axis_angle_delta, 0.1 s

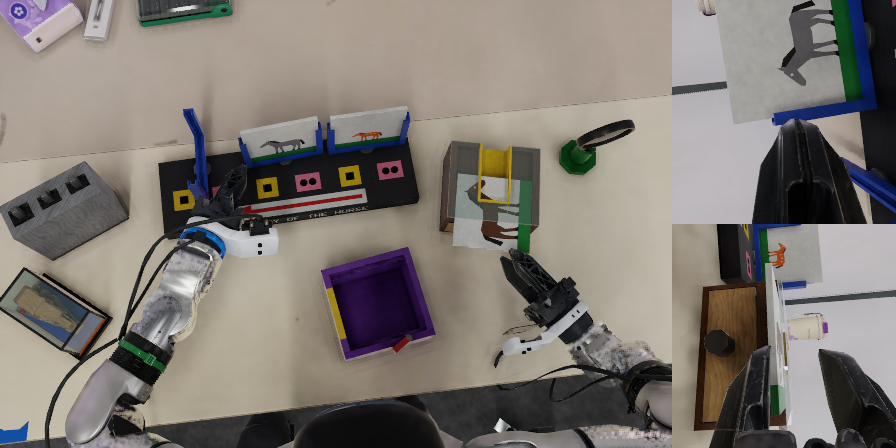R 248 -236 83, 83 55 -4, 9 -7 99, 27. L 400 110 107, 87 -42 -26, -23 12 -96, 0. Camera 70 17 958, 28 -3 -96, -11 -99 0

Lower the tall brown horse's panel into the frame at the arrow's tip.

right position: 0.2 -0.5 -0.5; rotation: -0.56 -0.83 0.05 3.7; gripper: 2.9
left rotation: -0.40 -0.40 -0.83 0.1
